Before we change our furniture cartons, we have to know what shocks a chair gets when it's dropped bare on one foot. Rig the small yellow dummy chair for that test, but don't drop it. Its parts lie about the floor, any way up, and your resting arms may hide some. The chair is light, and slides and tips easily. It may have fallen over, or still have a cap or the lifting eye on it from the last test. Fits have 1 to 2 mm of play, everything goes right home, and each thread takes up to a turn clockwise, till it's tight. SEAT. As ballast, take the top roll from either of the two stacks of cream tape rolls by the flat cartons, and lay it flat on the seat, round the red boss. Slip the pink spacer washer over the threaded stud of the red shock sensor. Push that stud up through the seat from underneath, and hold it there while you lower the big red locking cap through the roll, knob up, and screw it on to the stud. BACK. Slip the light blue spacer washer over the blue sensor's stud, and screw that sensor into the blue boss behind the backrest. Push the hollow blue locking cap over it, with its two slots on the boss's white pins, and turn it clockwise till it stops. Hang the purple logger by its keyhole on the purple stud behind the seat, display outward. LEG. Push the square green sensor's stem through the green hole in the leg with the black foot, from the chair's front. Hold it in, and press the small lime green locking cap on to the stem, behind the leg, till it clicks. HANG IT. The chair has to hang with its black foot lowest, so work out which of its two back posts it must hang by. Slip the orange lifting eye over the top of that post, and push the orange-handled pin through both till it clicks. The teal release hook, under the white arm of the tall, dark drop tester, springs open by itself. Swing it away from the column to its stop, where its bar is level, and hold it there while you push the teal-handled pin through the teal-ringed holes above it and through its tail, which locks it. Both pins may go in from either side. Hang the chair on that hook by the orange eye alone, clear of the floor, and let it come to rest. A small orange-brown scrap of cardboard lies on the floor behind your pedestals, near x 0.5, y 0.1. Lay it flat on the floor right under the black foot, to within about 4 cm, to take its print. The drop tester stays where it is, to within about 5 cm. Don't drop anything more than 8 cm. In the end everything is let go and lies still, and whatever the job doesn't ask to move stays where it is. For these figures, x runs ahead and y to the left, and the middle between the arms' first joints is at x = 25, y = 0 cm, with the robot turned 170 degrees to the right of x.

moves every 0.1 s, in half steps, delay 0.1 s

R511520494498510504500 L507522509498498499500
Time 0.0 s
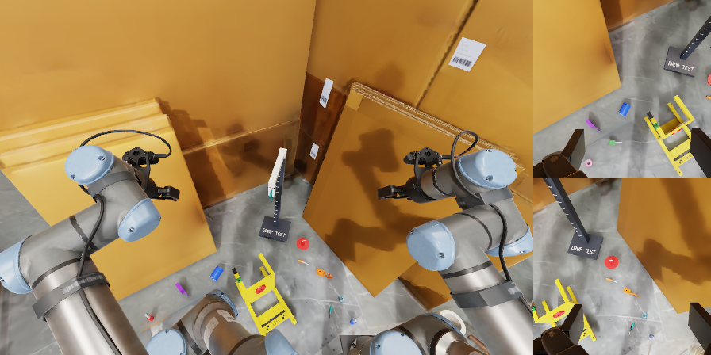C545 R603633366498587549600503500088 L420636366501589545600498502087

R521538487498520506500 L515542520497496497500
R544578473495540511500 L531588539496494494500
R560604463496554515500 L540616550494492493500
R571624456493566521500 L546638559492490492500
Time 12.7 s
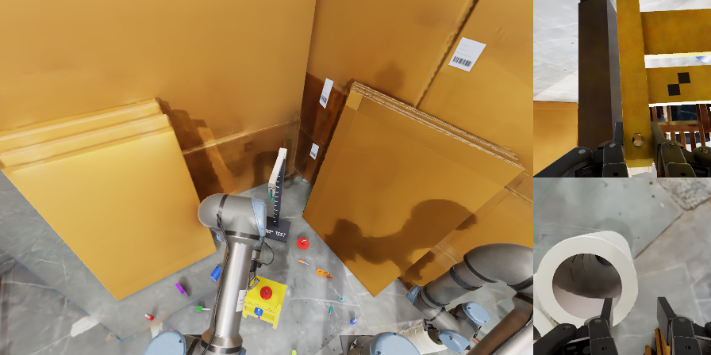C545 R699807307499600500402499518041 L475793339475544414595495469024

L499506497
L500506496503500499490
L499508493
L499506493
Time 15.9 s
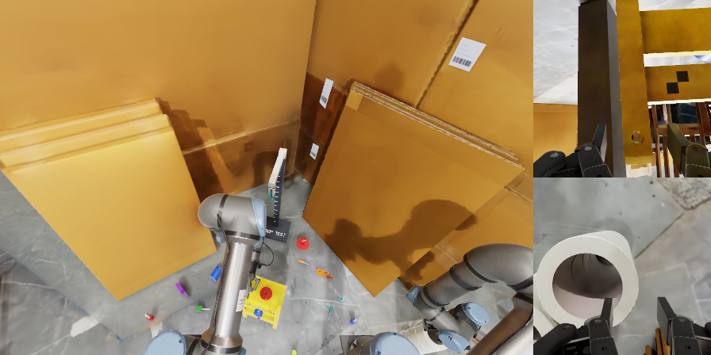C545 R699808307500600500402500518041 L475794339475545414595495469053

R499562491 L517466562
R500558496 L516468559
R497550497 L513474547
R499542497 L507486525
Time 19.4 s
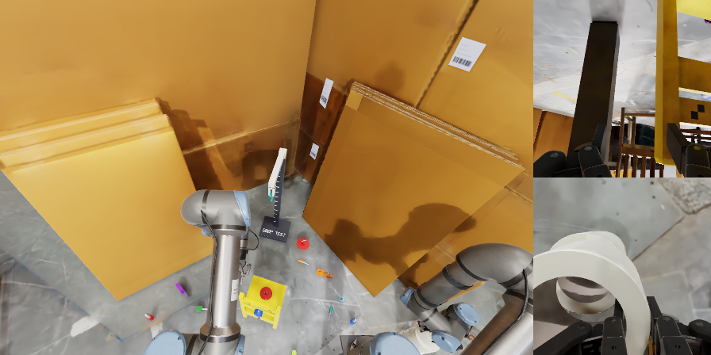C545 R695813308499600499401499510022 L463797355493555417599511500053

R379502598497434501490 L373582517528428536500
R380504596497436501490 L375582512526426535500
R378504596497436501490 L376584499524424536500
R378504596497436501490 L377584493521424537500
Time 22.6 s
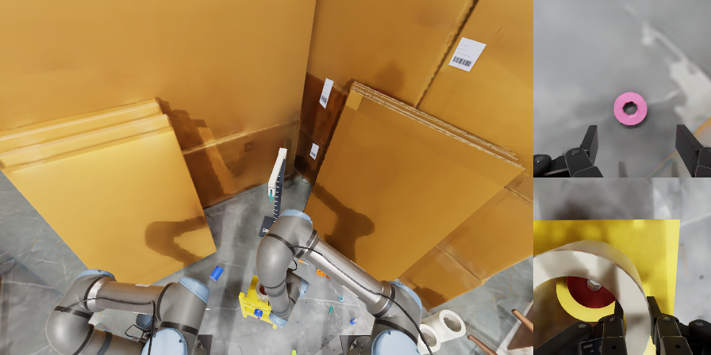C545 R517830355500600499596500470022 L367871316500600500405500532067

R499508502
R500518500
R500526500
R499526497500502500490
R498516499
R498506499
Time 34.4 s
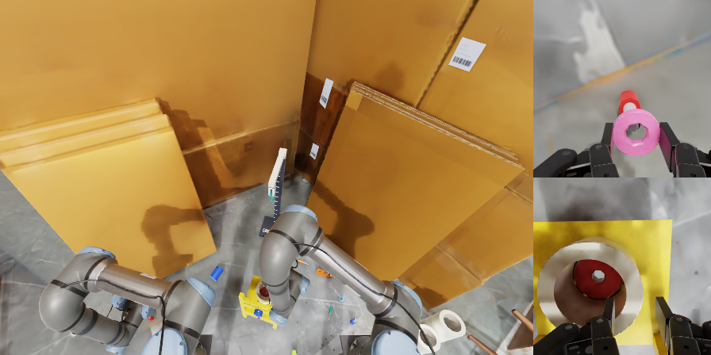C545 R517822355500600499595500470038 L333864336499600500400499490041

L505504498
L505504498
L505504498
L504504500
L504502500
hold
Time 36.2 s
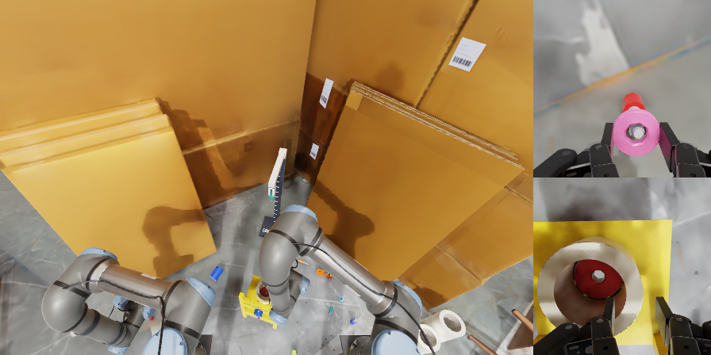C545 R517822355500600499595500470038 L334866336500600500400500490041

L498506499
L498506499
L498506499
L498506499
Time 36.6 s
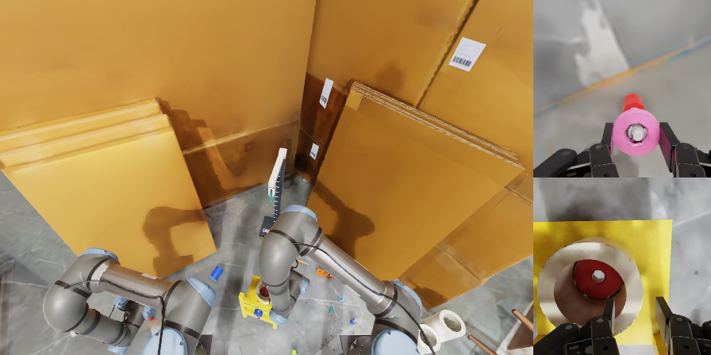C545 R517822355500600499595500470038 L334867336500600499400500490041

L498504499
L498504499
L498504499
L498504499
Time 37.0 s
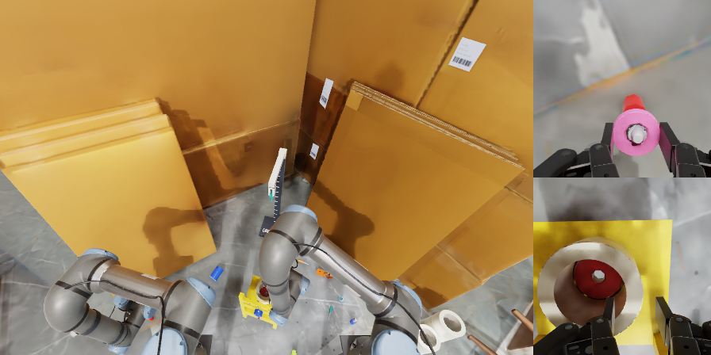C545 R517822355500600499595500470038 L334868336500600499400500490041

hold
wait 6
L500510500
L500520500
L500530500
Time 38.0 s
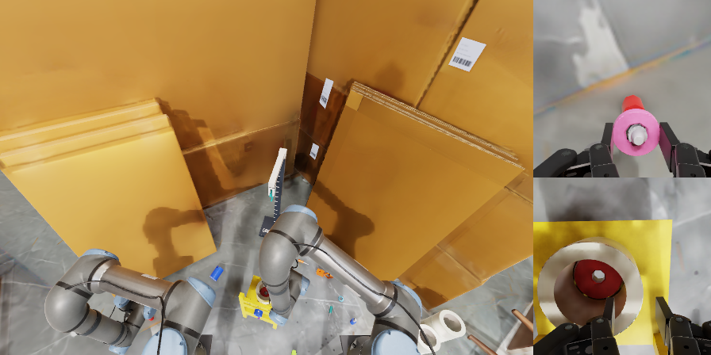C545 R517822355500600499595500470038 L334870336500600499400500490041

L500532500
L502530501
L503528499
L503518499
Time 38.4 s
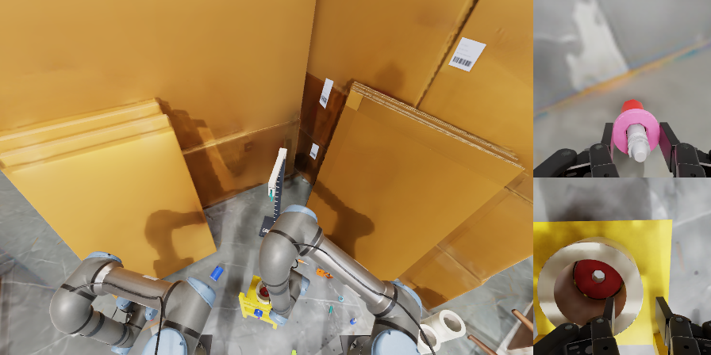C545 R517822355500600499595500470038 L334876336500600499400500490041

L502508501
L500500500500502500518
L500500500500500500518
L500500500500500500518
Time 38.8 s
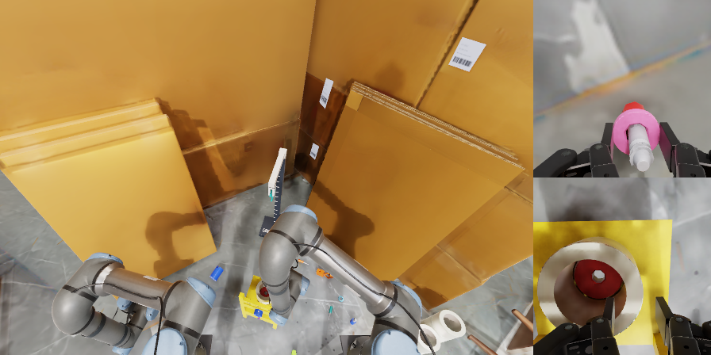C545 R517822355500600499595500470038 L334877336500600499400500491043

L502500501500500500514
hold
hold
hold
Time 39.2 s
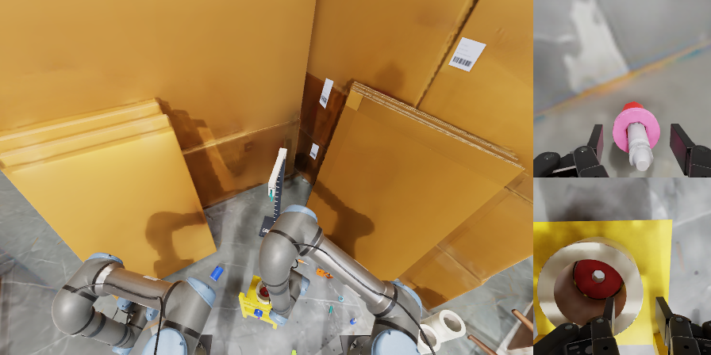C545 R517822355500600499595500470038 L334877336500600499400500491059

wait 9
R485494509500490504500 L500478500
R469488517499480508500 L498456499
R430472535498458521500 L496424500
R406462547496442529500 L491412501
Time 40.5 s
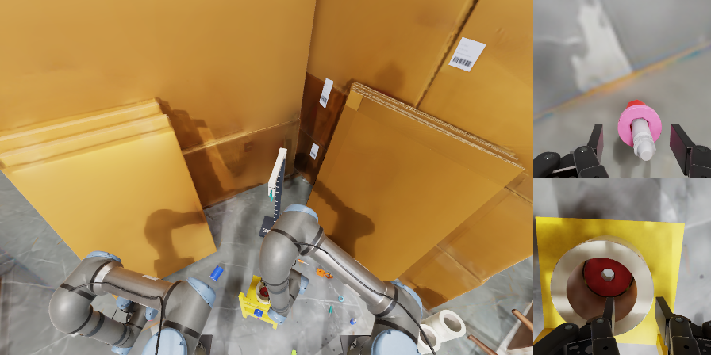C545 R511820358495600498598505481038 L335870336500600499400500491059

R388454558496430535505 L492420499498482488500
R385454559496428535505 L492436494498466480500
R385454559496428535506 L490460489496442463500
R386454558495428537500 L491474485493432456500
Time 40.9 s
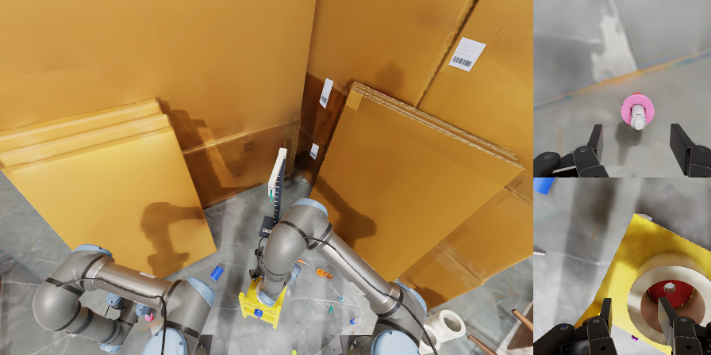C545 R490811368475596488593527526043 L335858335513599499404512473059

R388454558496430535500 L487484484492422449500
R390454557496432535500 L487484484493422449500
R419468541496448524500 L485488485493422451500
R446480529497462518500 L487494486493422451500
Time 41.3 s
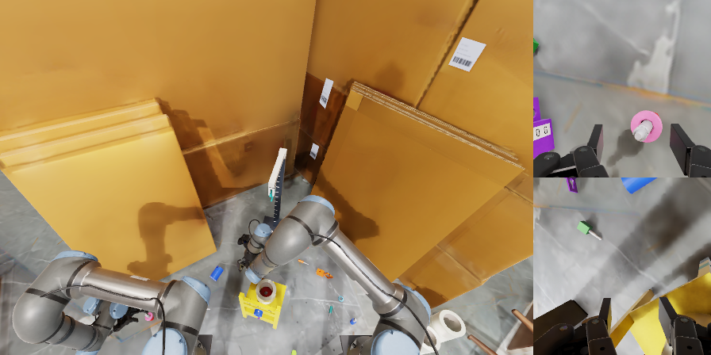C545 R471804377464590474569544557043 L334856332541591506432535435059

R477494512497484507500 L491506485492422449500
R493500506498494504500 L491512485493420449500
R504504500 L489520484492422449500
R504504500 L489526484492422449500
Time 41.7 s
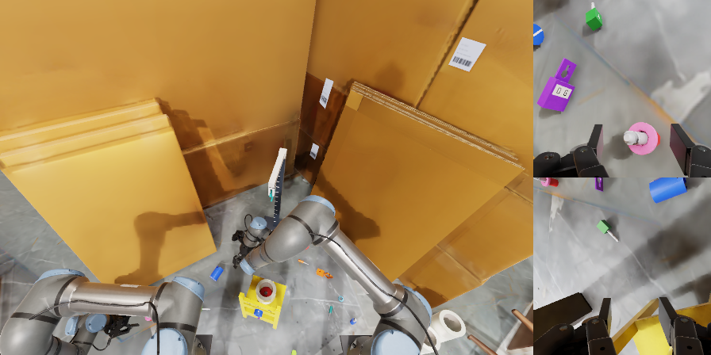C545 R466801380462587468559549564043 L333857330560575528486545412059

R504504500 L489536484492422447500
R504504500 L489542484493422449500
R502504501 L489550484493422449500
L487556484493422449500
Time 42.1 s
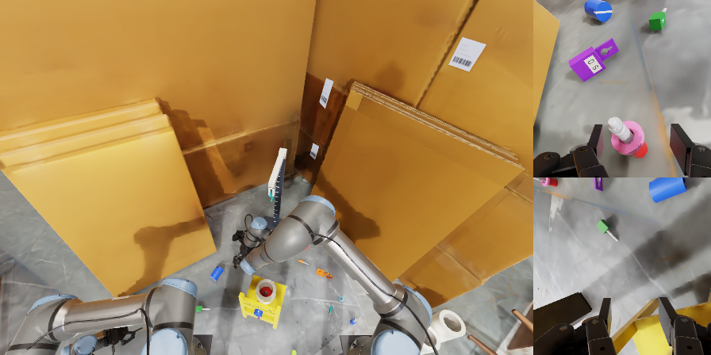C545 R467802380462587468560549564043 L332864327561556556544535417059

L487558484492422449500
L487558484492422449500
L488548486494436458500
L488538488496450468500
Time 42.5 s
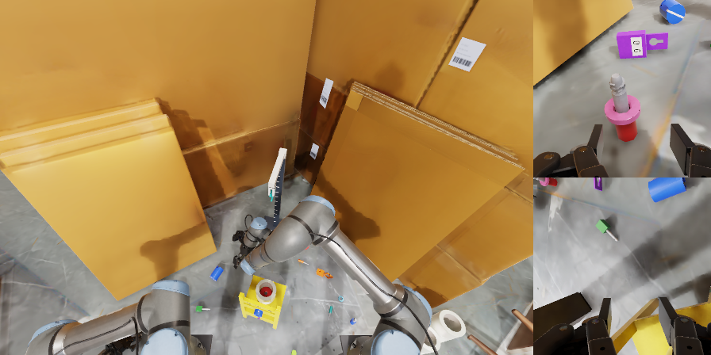C545 R467802380462587468560549564043 L330875324540541582588507454059

L492520492498474484500
L495508496499488493500
L496500498
hold
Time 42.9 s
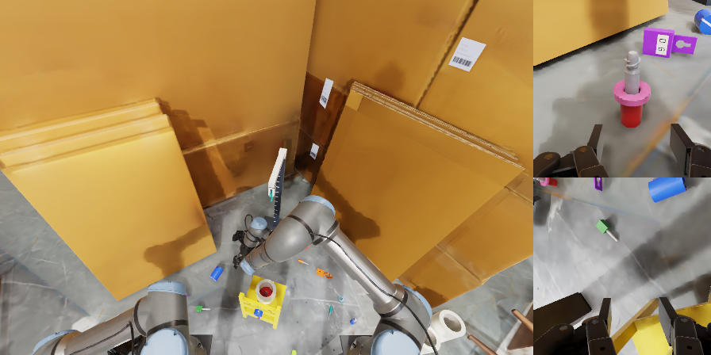C545 R467802380462587468560549564043 L329878324533539586593500464059

L496498498
L496498498
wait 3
L504506515
L510514533
L518524549
L521526553500498500500
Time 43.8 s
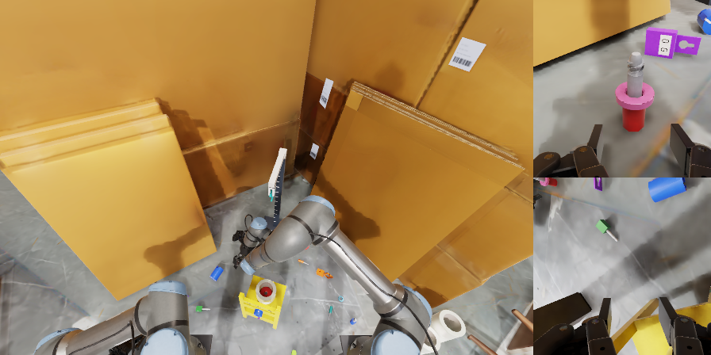C545 R467802380462587468560549564043 L330879327533539586593500464059

L519524547
L519520543
L519518537
L514516532
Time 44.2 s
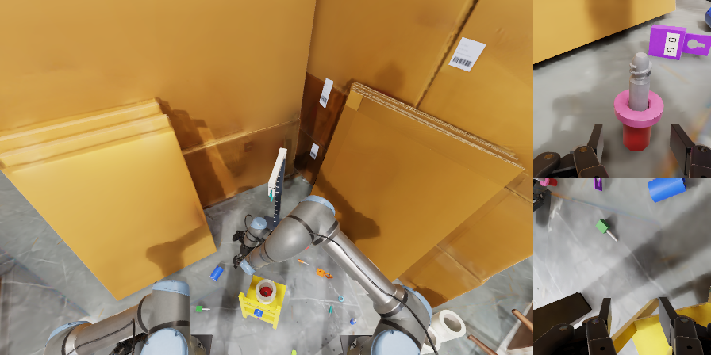C545 R467802380462587468560549564043 L333883336532539586594500465059

L509512519
L505506509
hold
hold
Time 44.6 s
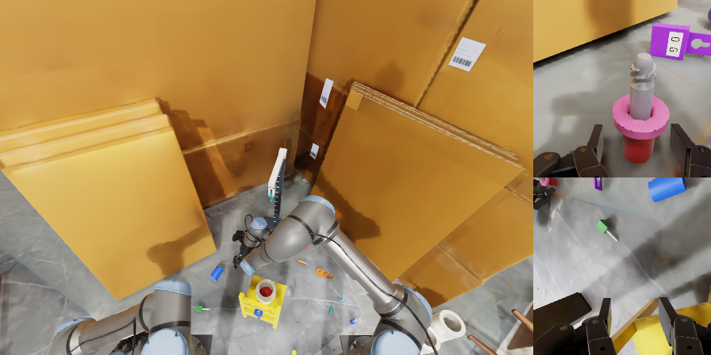C545 R467802380462587468560549564043 L334884338532539586594500465059

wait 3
L501502503
L503502503
L501502503502500501460
L502502501502500501460
L500500500502500501460
L501500498500500500460
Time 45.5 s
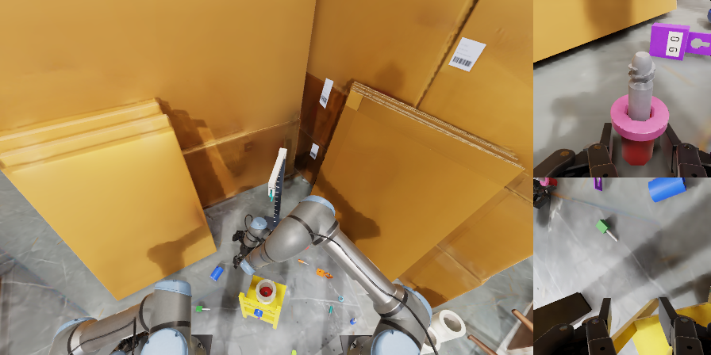C545 R467802380462587468560549564043 L334885339532539587594501465035

L499500497500500500472
L498500499500500500473
L500500500500500500473
hold
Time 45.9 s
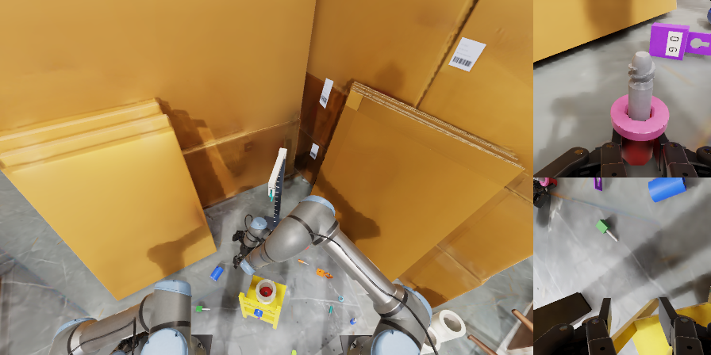C545 R467802380462587468560549564043 L334885339532539587594501465027

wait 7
L500476500
R501500498 L500454500
R501500498 L515426504497506501490
R500500500 L529418508496514500490
R500498500 L578424521489536500490
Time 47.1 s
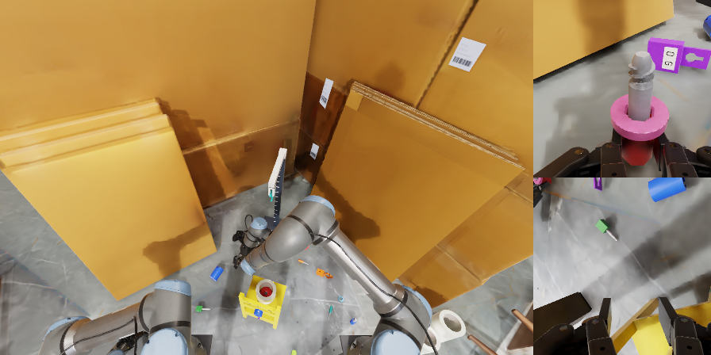C545 R467802380462587468560549564043 L336876339534539586593500463027

L610438528484550497490
L637448535481562498490
L637448535481560498490
L637448535481562498490
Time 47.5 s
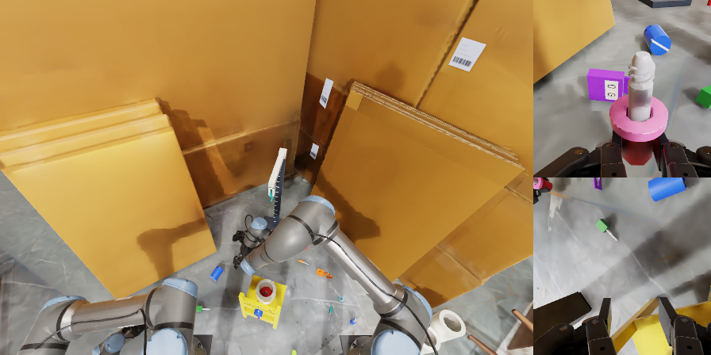C545 R467802379462587468560549563043 L357865345559546567577494436027

L637446535479562498490
L637448535481562498490
L637446535481562498490
L637448535481562498490
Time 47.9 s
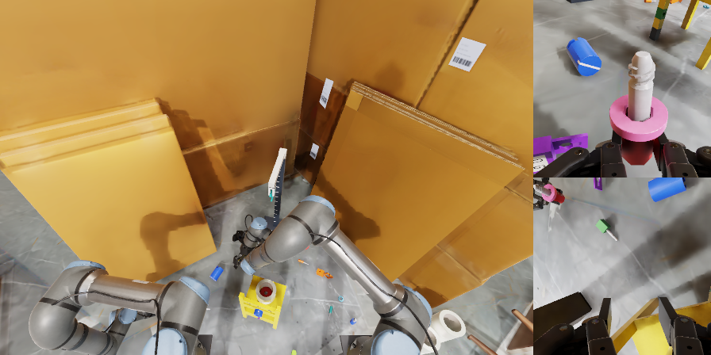C545 R467802380462587468560549564043 L386854352581552528542483411027

L635446534479562498490
L635448534481562498490
L635446534481562498490
L635446534481562498490
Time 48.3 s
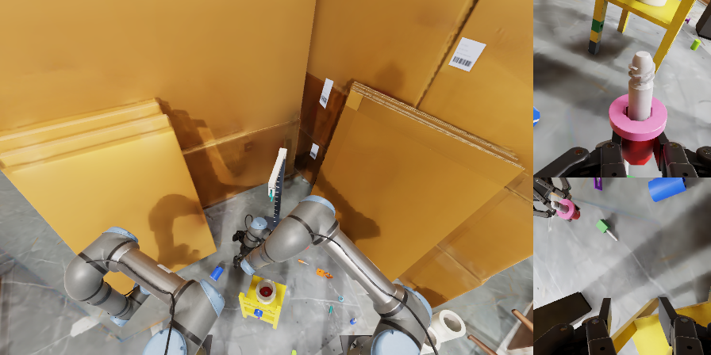C545 R467802380462587468560549564043 L408846357585552493509472404027

L635446534481560498490
L629448538481560498490
L631446539481562498490
L631446539481562498490
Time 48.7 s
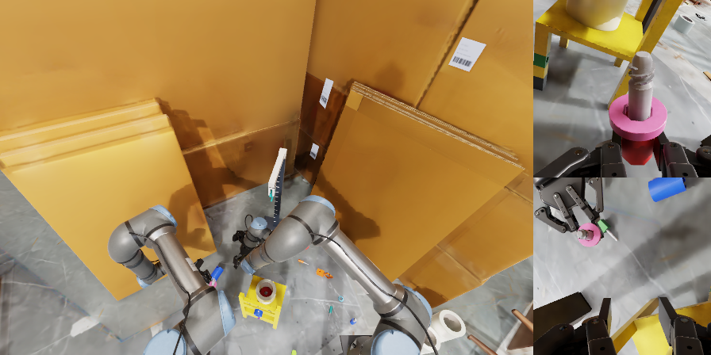C545 R467802380462587468560549564043 L434836363575547454472461413027

L629446538481562498490
L600458530485548500490
L573470523489534500490
L536488507496516500490
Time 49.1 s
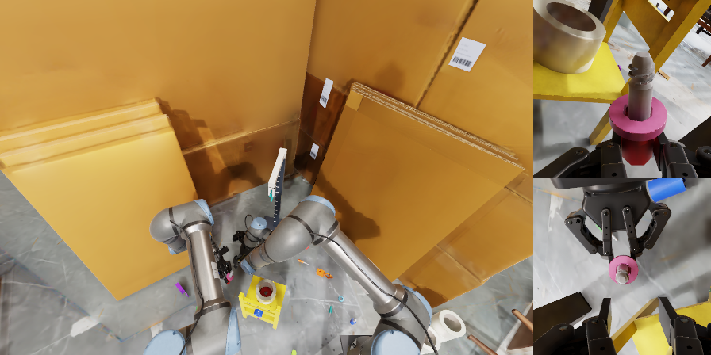C545 R467802380462587468560549564043 L455827369554540426444452433027

L515496504498506499490
hold
hold
hold
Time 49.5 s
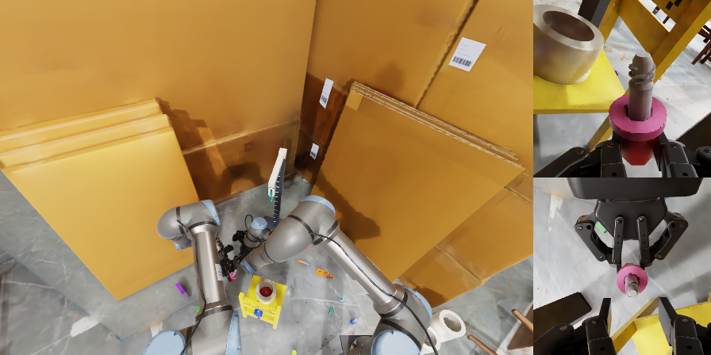C545 R467802380462587468560549564043 L458826370551539423440451436027

hold
R493516495
R486532487
R481546483
R482548481
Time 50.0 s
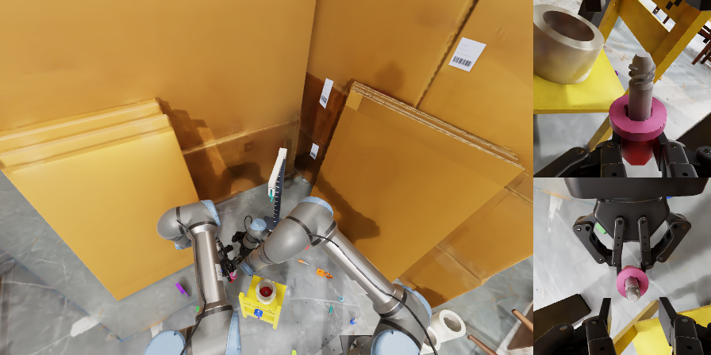C545 R465805379462587469560549564043 L458826370551539423440451436027

R483546484
R484544482
R485538485
R487536486
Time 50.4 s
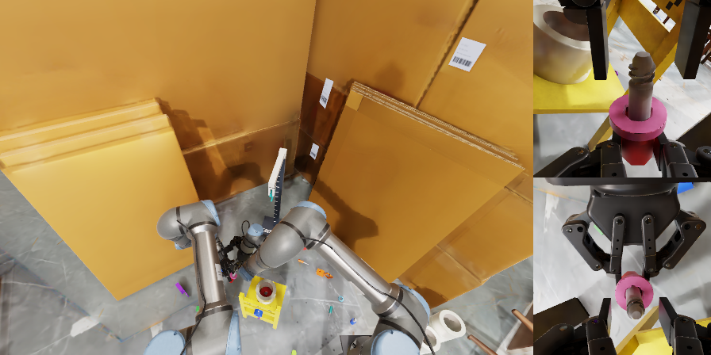C545 R462812376462587469560549564043 L458826370551539423440451436027

R493522491
R498512495
R501504498
R501504498
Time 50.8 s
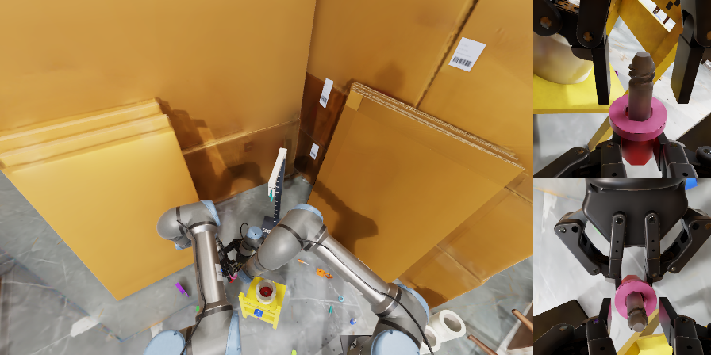C545 R461815375462587469560549564043 L458826370551539423440451436027

R501504498502500501460
R501504498500500500460
R502504496500500500460
R501504498498500499473
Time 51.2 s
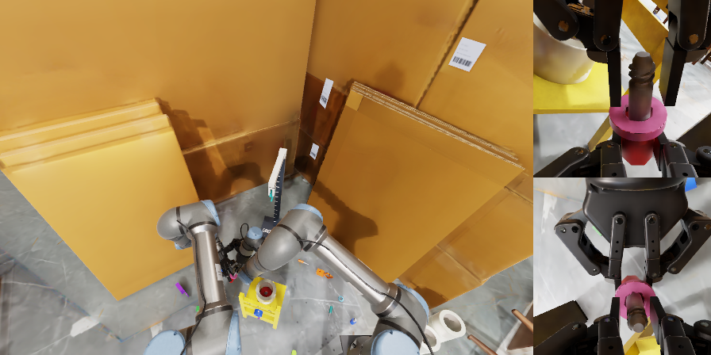C545 R461816375462587469559549564023 L458826370551539423440451436027

R501502498500500500483
R501502498500500500483
R501500498500500500483
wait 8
L500500500500500500518
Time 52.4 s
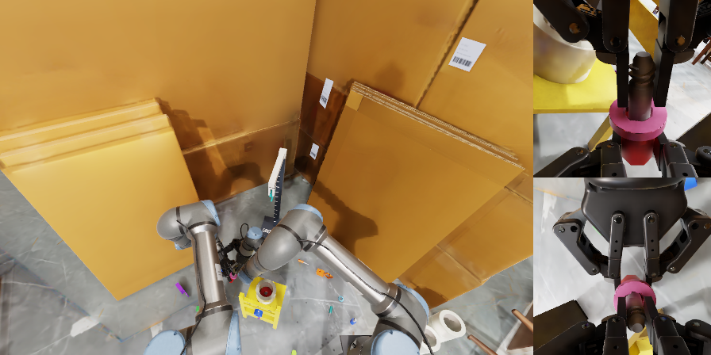C545 R461816375462587469559549564018 L458826370551539423440451436027

L500500500500500500518
L500500500500500500518
L500500500500500500513
hold
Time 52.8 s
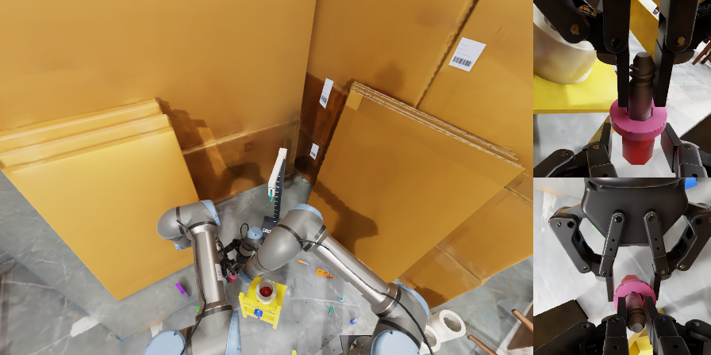C545 R461816375462587469560549564018 L458826370551539423440451436044

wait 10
L500500500494496493500
L499502497488492488500
L499504497482486481500
L500504496481484479500
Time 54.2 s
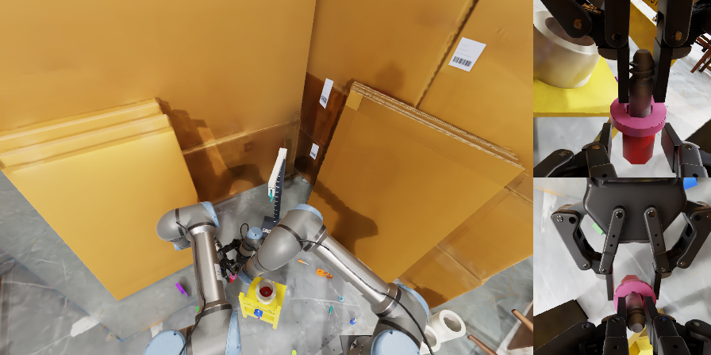C545 R461816374462587469560549564018 L458826370555532423440451436044

L501504498481482479500
L501504498481482479500
L499504497480484481500
L499504497482486481500
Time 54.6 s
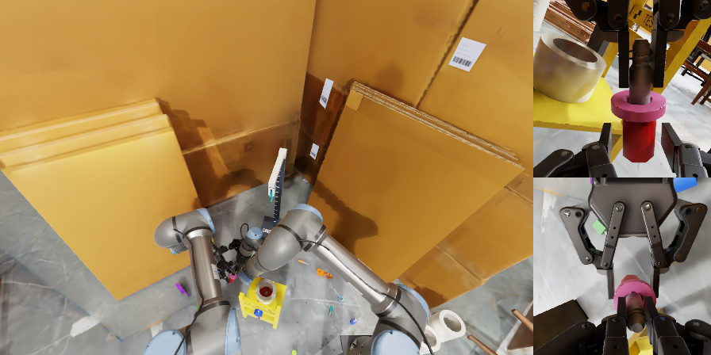C545 R461816374462587469560549564018 L458827370567515427441451436044

L499502497490492489500
L500502500498496495500
L500500500500498500460
L500500500500498500460
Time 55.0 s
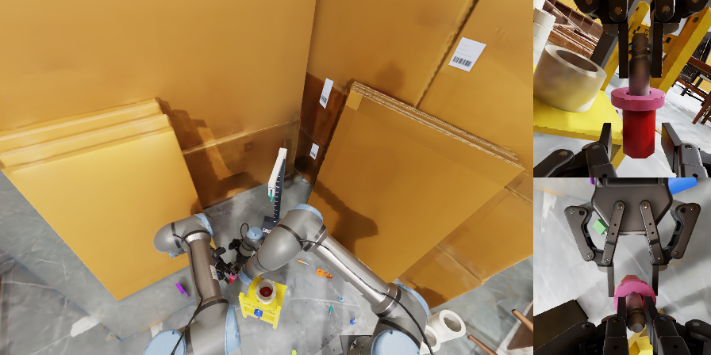C545 R461816374462587469560549564018 L458827370571506430441452436044

L501498498500500500460
L501498498500500500471
L500498500500500500473
L500498500500500500473
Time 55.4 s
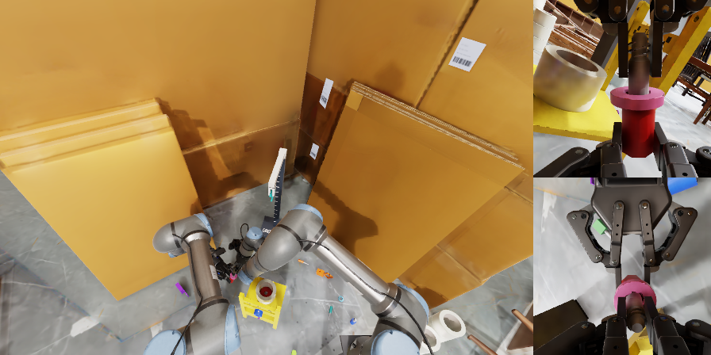C545 R461816374462587469560549564018 L458827370571506430441452436027

L500498500500500500473
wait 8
R500500500500500500518
R500500500500500500518
R499500502500500500518
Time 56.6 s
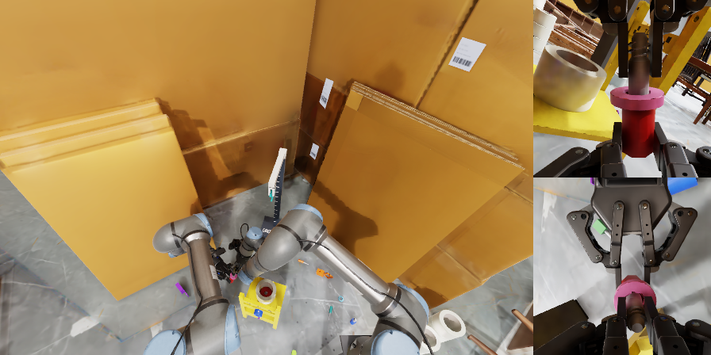C545 R461816374462587469559549564021 L458827369571506430441452436026

R499502502500500500511
R500502500
hold
hold
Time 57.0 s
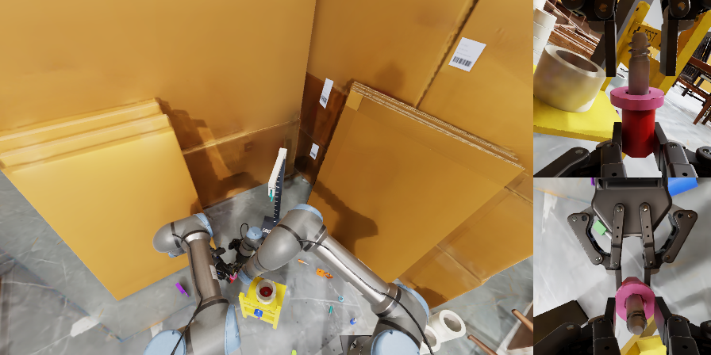C545 R460816375462587469559549564035 L458827369571506430441452436026

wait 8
R508482508
R516464513
R528438525 L507520499504492495490
R533426529 L515540496509486493490
R558456547502510494500 L530584487522470485490
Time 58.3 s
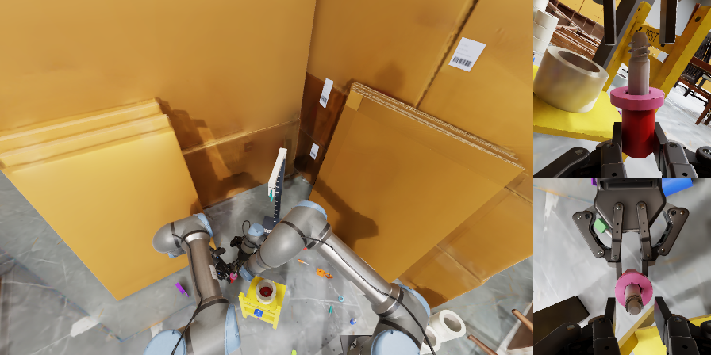C545 R465808377462587468560549564035 L459830370574507433443455432026

R579494560502520490500 L539614480529458482490
R603532575504530486500 L547636477534450477490
R610542578502532486500 L546636479534450477490
R617552578503534484506 L546634479534450476490
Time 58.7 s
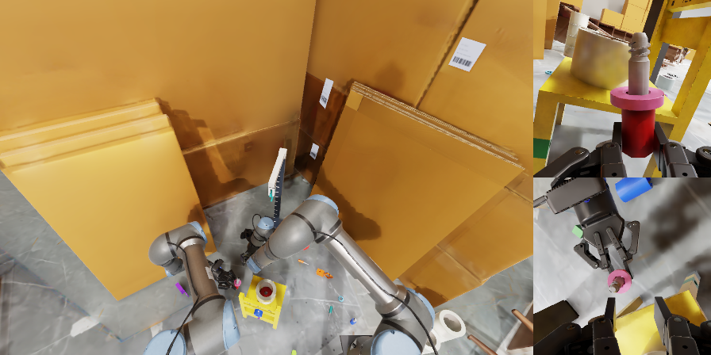C545 R482810390464590476572543554035 L467852367591507458461477411026

R617552578501534483506 L544632480536450476490
R614552579503534484507 L536604483527462483490
R616552580503534484500 L527576488518474488490
R615552578503534484500 L514536493509488495490
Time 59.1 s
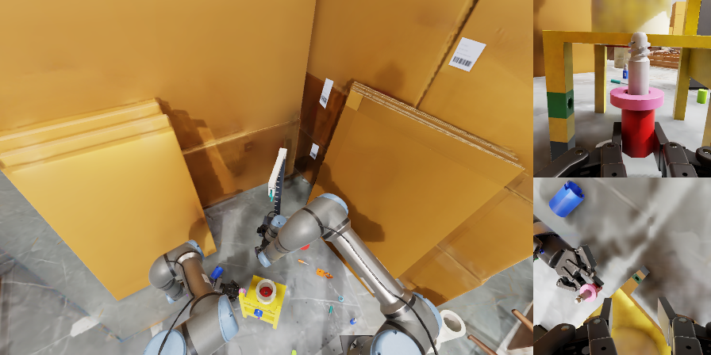C545 R500818402469594483585535540042 L473870364598502482482496402026

R617552578503534484500 L506516496503494497490
R617552578501534483505
R617552578501534483505
R617552578501534483507
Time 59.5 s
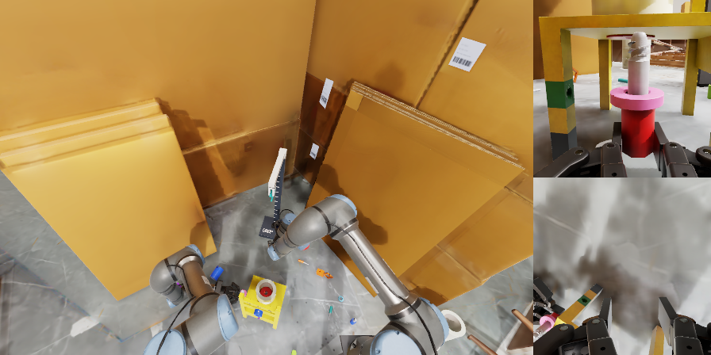C545 R521828416476597490595525520045 L474873364599500486486499401026

R615552576503532484500
R617552577503532484500
R617552577503534484500
R617552577501534483500
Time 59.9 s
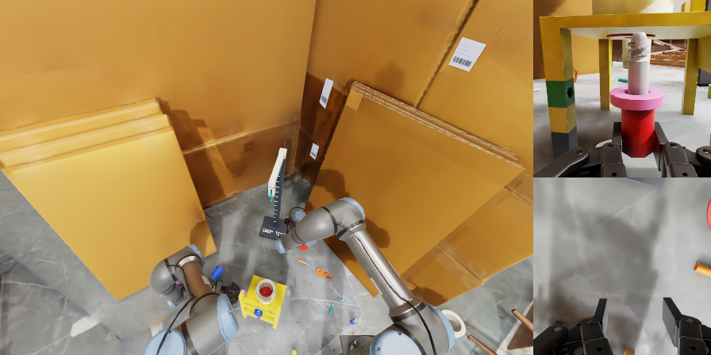C545 R542838431485599496599515500050 L474873364599500486486499401026

R615552576501534483500
R615552576503534484506
R616552574502534486506
R591540557501526487507
